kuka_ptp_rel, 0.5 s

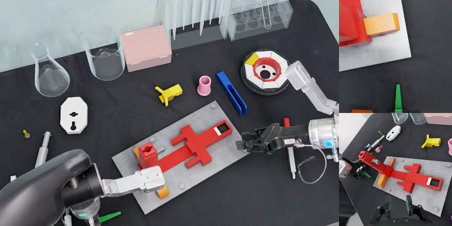R joints 31 63 -46 -93 78 35 32, 442 -157 141, 30 81 -50, 61 -57 -55, 29. L joints -85 40 114 -95 -37 55 -38, 381 187 17, 1 1 -100, -99 -14 -1, 13. Camera 93 86 1089, 42 -10 -90, -23 -97 0

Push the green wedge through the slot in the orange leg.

R: GRIP(28.4)
L: PTP_REL {A1 -1.71, A2 0.47, A3 0.11, A4 -1.08, A5 -0.03, A6 0.53, A7 -1.19}
L: GRIP(0.0)
